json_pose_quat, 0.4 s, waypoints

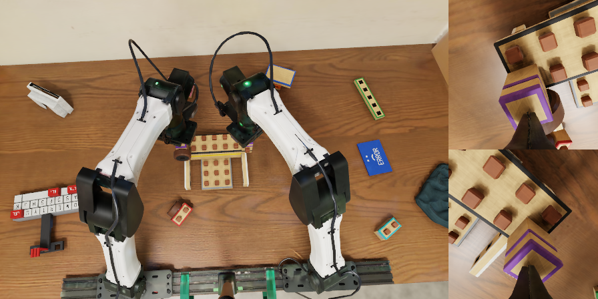R 375 -75 131, -3 -1 -100, 64 -77 -1, 0. L 371 117 131, -3 1 -100, -33 -94 0, 0. Camera 48 -5 911, 35 0 -94, -4 -100 -1
{"right": {"position": [0.375, -0.075, 0.131], "rotation": [0.002, 0.940, 0.341, -0.015], "gripper": 0.000}, "left": {"position": [0.371, 0.117, 0.131], "rotation": [0.004, -0.986, 0.169, 0.013], "gripper": 0.000}}

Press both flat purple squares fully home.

{"right": {"position": [0.363, -0.079, 0.097], "rotation": [0.007, 0.938, 0.341, -0.068]}, "left": {"position": [0.360, 0.120, 0.096], "rotation": [0.013, -0.983, 0.168, 0.067]}}
